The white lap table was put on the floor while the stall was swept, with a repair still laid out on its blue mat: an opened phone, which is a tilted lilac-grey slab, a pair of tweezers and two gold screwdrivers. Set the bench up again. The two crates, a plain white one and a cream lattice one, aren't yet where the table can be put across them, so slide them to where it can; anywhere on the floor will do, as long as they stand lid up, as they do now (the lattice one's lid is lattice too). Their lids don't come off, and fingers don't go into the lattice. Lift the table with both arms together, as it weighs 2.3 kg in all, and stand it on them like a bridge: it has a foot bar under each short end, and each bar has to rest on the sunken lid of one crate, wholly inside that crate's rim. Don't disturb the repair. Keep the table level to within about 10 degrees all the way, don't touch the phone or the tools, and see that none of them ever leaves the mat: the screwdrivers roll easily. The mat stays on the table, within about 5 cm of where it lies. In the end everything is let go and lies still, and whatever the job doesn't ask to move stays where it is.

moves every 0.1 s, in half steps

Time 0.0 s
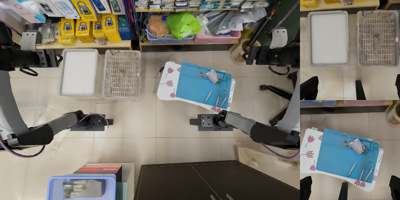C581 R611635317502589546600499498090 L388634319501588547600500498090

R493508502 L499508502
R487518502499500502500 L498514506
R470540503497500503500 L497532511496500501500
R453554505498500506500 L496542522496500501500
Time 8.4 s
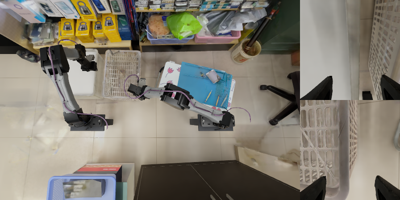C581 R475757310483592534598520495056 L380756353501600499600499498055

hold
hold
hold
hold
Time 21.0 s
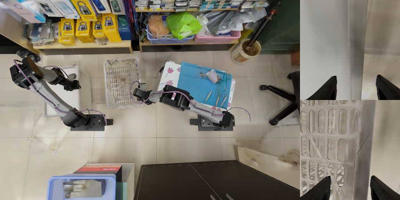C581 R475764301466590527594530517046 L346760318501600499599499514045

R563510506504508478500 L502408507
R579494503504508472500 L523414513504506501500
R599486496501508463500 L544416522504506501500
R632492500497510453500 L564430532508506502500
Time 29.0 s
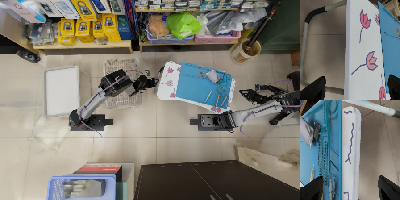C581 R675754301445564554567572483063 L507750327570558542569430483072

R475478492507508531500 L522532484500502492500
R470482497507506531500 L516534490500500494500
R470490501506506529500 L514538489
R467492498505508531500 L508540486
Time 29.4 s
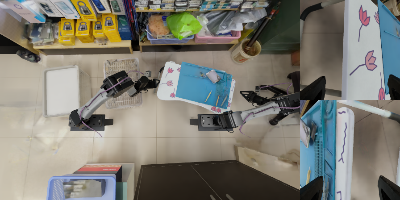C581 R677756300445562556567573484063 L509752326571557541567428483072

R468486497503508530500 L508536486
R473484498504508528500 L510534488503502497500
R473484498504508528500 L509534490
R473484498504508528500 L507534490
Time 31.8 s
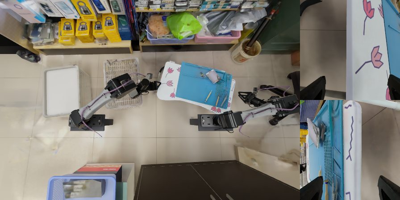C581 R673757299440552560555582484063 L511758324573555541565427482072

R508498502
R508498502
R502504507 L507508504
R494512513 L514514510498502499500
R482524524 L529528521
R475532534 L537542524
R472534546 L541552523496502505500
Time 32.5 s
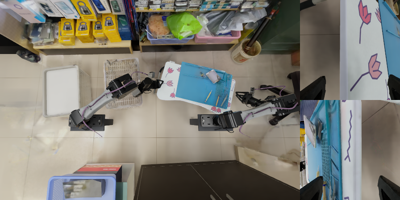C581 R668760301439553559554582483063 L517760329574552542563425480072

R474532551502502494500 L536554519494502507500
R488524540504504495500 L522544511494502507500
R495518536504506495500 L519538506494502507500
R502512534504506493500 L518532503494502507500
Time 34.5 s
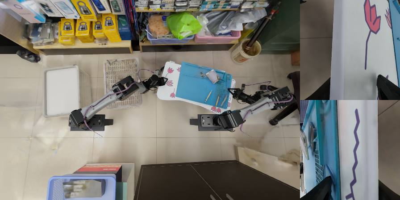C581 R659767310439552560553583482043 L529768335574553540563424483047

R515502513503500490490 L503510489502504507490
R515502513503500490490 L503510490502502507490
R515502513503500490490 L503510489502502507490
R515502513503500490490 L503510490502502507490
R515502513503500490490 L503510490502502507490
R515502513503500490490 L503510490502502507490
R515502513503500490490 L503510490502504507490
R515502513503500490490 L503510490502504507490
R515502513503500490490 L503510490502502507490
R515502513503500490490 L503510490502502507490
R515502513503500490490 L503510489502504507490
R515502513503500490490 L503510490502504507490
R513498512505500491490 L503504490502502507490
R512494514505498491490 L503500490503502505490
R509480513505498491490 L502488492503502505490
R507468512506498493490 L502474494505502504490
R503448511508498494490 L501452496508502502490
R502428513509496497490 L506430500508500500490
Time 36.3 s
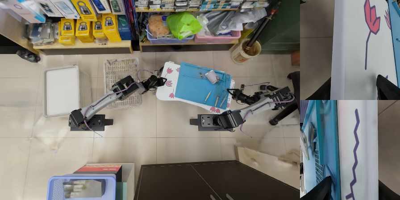C581 R656767308439552560552583481043 L526768334575552541562424484046

R507400517509496497490 L511400503510502501490
R516372522511496497490 L521370513513502500490
R524346526514498496490 L530340519515502500490
R531362535521498494490 L538354528521502500490
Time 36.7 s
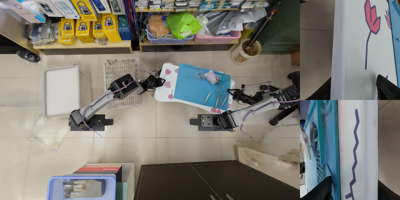C581 R654759306438554556551583477043 L523761331574555537563423489046

R533354537523498492490 L540338535525502499490
R529382536523498492490 L536366534527502500490
R523370534523498494490 L529350530527502500490
R523354534523498492490 L530332532527502500490
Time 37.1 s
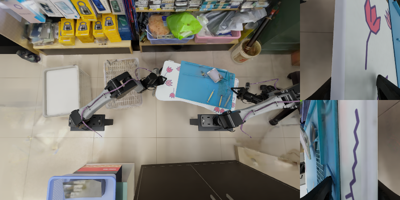C581 R655749306438554556551583477042 L524752331574556537563423490046

R523366534523498492490 L528346531527502500490
R527350535525498493490 L532332533527502500490
R525378535525498493490 L530358532528502498490
R520368531525498493490 L522346530527502500490
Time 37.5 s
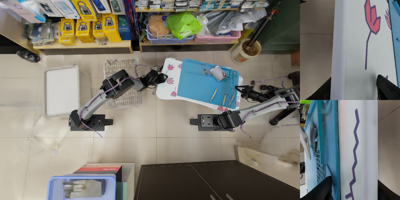C581 R656739307437554556551583477042 L525741331574556537563423490046

R518350530525498493490 L522328530528502498490
R518362530525498493490 L522342530528502498490
R520380531526498491490 L524362530528502498490
R518374530526498491490 L522354530530502499490
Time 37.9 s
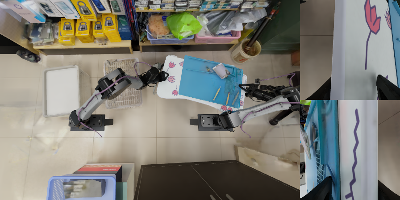C581 R657730307437554556551583477042 L526731332574556537563423490046

R514360529526498491490 L517334528528502498490
R512366529525498493490 L517342528528502498490
R514378529526498491490 L519358529530502499490
R514370529526498491490 L517348528530502497490
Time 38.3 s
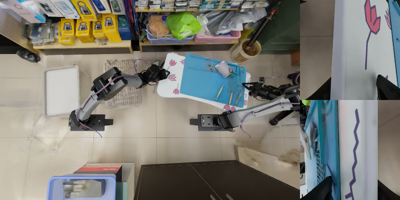C581 R657721307437554556551583477042 L527723332574556537563423490046

R513362527526498491490 L515338527530502499490
R511370526524498490490 L513344527528502498490
R513380527526498491490 L513360527530502499490
R510370528524498490490 L511354524526502497490
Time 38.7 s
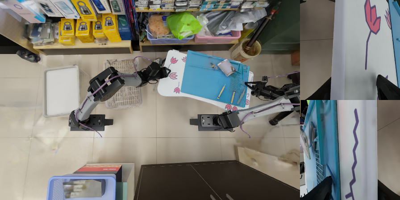C581 R657716307437553557550584478043 L527716333574556538564424487046

R510360528522498490490 L511348520522502496490
R508362528522498490490 L511350520522502496490
R508364528519498491490 L511358520520500496490
R508352528517498491490 L509354517516500494490
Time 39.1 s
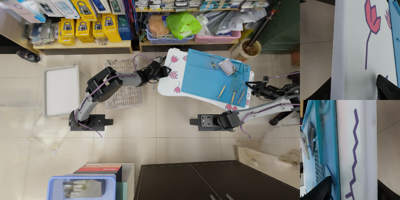C581 R657715307437551559550584480043 L527712333573555540565425485046

R508354528516498490490 L509360517514500494490
R508356528516498490490 L509362517514500494490
R508356528516498490490 L509368517513500491490
R509358526515498492490 L509374517513500491490
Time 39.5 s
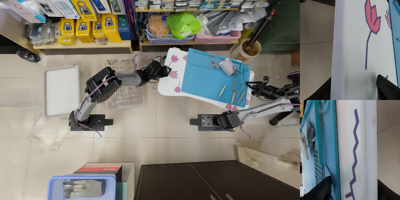C581 R657715307438551559550584481043 L527710333573556540566426484046

R509358526515498492490 L509374517513500491490
R508358528515498492490 L512378516513502491490
R509358526513498491490 L513390512512502489490
R509360526513498491490 L515404513510502488490
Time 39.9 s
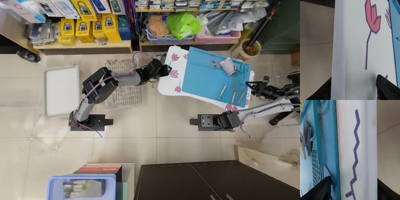C581 R657714308438551559551584482045 L527705333572557540567428482046

R509360526511500493490 L514418515508500486490
R509362526511500493490 L514432515507500483490
R509356526510500495490 L514436517507498483490
R507358525508500494490 L516446517507498483490
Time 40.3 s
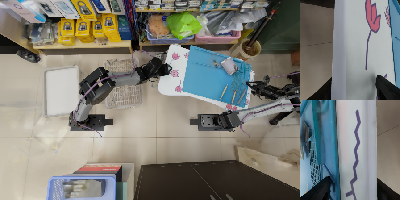C581 R657714308438550560552584484045 L527701332572557540568429480045

R507360525508500494490 L514450517507498485490
R507362525508500494490 L514452517507496485490
R507362525506500493490 L514452517507496485490
R507362525506500493490 L514452517507496485490
R507362525506500493490 L514452517507496485490
R507362525506500493490 L514454517507496485490
R507362525506500493490 L514456517507498485490
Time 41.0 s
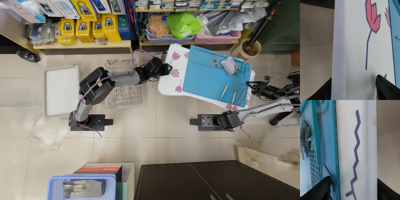C581 R658713308438550560552584484045 L527700332572557540567429480045

R507358525506500493490 L512452516505498485490
R507358525506500493490 L512454516504496487490
R507360525504500495490 L512456514504496487490
R507362525504500495490 L512460514504496487490
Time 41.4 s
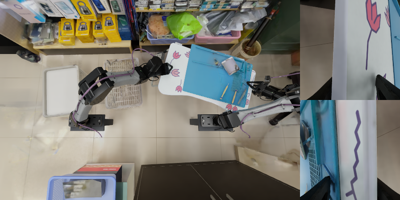C581 R658712308438549561553584485046 L528698333573556539567428479044

R505364525 L511468514504496487490
R505366525 L509478513503494489490
R505368525 L509482513502494488490
R503368524 L509482513502494488490
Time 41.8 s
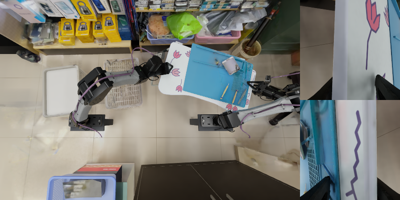C581 R658712308438550561553584486046 L528696333574555539566428478043

R503368524 L509482513502494488490
R503368524 L509482513503494490490
R503368524 L509482513503494490490
R503368524 L509482513503494490490
R496366526502498499490 L515480505502496488490
R490364526502498501490 L521480498502496488490
R486362527503496503490 L525478493500498485490
R486362527 L525478495500496485490
R486362527 L525478495500496485490
R486362527 L525478495500496485490
R486364527 L525478495500498485490
R486362527 L525478495500496485490
R477380527508496507490 L526486491507500492460
R469412520509494511490 L527504481509502497460
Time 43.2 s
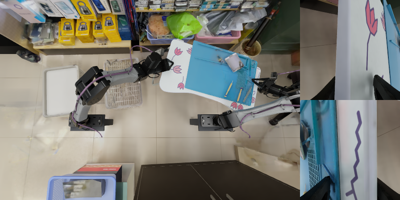C581 R659703309439553559554582482046 L529690335576551540561423483039

R463428520511492512490 L528522469508506500462
R460428521512490510490 L532528462508508502463
R458428521511490512490 L535528458508508500463
R458428521513490512490 L534528458508508500463
R458428521511490512490 L534528458508508502490
R458428521511490512490 L533528460508508502490
R458428521511490512490 L534528458508508500490
R458428521513490512490 L533528460508508500490
R458428521513490512490 L533528460508508500490
R458428521513490512490 L533528460508508502490
R458428521511490512490 L534528458508508502490
R467430519512492508490 L527530466510508503490
R473432519513494506490 L520532475510506503490
R478432518513494506490 L517534480509504505490
R478432518513494506490 L517534478509506505490
R482434518513496504490 L513534483511504505490
R487434517512496502490 L510536486511504505490
R491436516512496502490 L505536491510502507490
R493438515513498500490 L502538494510502507490
R497438516513498498490 L501538498512502508490
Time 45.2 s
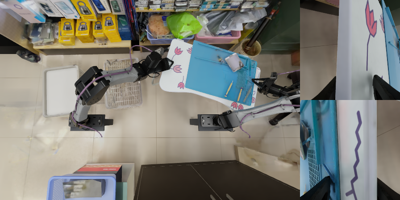C581 R659703309439553559553582481046 L529689336576551540561422484038

R497438516515498498490 L501538496512502508490
R497438516515498498490 L502538492512502508490
R497438518515498498490 L505538491512504508490
R497438518515498498490 L505538491512504508490
R497438518515498498490 L503538490512504508490
R497438516515498498490 L505538491512504508490
R495442515513498500490 L500540494512502510490
R492454512510498501490 L497544495509502511490
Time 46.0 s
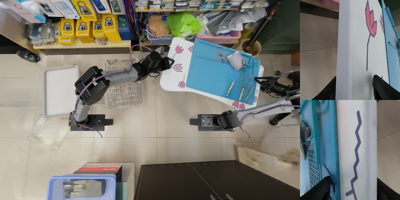C581 R660698310441552561556582484046 L530687337578547542558421481038

R489472507507498504490 L494552492504502514490
R485490502502498507490 L491560487499502516490
R484500499498498508490 L490566484497502518490
R482500499498498508490 L488568484495500517490
R484500499498498508490 L488568484495500517490
R482500499498496508490 L490566484495502517490
R480500498498496508490 L491566483495502517490
R479500500498496508490 L491566481495502517490
R477500499497496510490 L494566479495502517490
R477500499497496510490 L494566479495502517490
R479500500497496510490 L493566481495502517490
R479500500497496510490 L494566479495502517490
R479500500497496510490 L494566479495502517490
R479500500497496510490 L493566481495502517490
R479500500497496510490 L493566481495502517490
R479500500497496510490 L494566479495502517490
R477500499497496510490 L494566479495502517490
R479500502497496510490 L493568481495502515490
R478500504495496509490 L494570484493502515490
R477502508493496508490 L495576488492502514490
R476502511491496508490 L496580493490500512490
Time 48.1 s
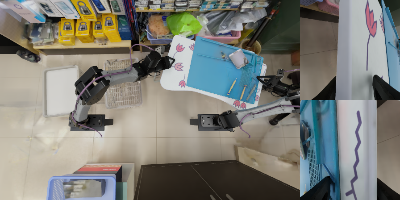C581 R661695311441551563557581486046 L530685338578544544557421479038

R476504516489496507490 L497586495488500511490
R476504516487496509490 L499588498487500509490
R477504514487496509490 L501588496487500509490
R476504511485496508490 L504586495487500509490
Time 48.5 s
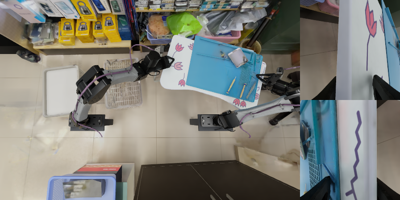C581 R661695314442553562558580486046 L530687340578544544556420480038

R474506509484496510490 L504586495484502510490
R474506505484496512490 L504582493484502510490
R474504503484498512490 L504576493486502511490
R472504502486498512490 L505574491486502511490
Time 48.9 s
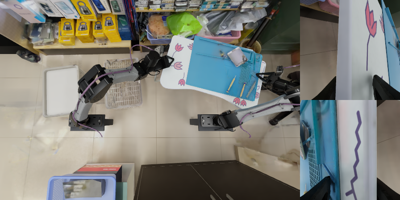C581 R661696315442554561559580485046 L530690341579543544555419481038

R473506500486498512490 L503572489486502511490
R473504498486498512490 L504570487488502511490
R471504498486498512490 L504568487488502511490
R471504498488498513490 L504568487488502511490
R471504498488498513490 L504566487488502511490
R471502498488498513490 L504566487488502511490
R471502498488498513490 L504566487488502511490
R471502498488498513490 L504566487488502511490
R468502501488498513490 L500566485488502511490
R464502502488498513490 L496566486488502511490
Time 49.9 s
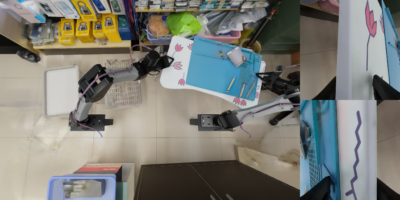C581 R661696316442555560559579484046 L530690341579544543555418482038

R452502506488496511490 L483568488488500511490
R440502511486496511490 L470568489486500511490
R423502519487496509490 L449572489485498508490
R411504525489494509490 L435570487484496510490
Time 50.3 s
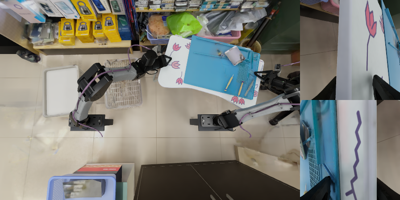C581 R657695318443557559560578483045 L525693343579543543553417484038

R397504530489492509490 L417564485483496509490
R390502534489492509490 L408554485483494509490
R406500526491494510490 L428548482484496512490
R408498529493494508490 L428546482484496510490
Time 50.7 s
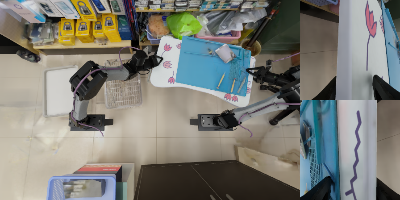C581 R646694322442559555562577482045 L513695345579543544552416488038

R406502528494494507490 L424546481484496510490
R399504530494494507490 L415548477484496510490
R392506534496494507490 L408544479485494508490
R393506537500494506490 L408540479487494509490
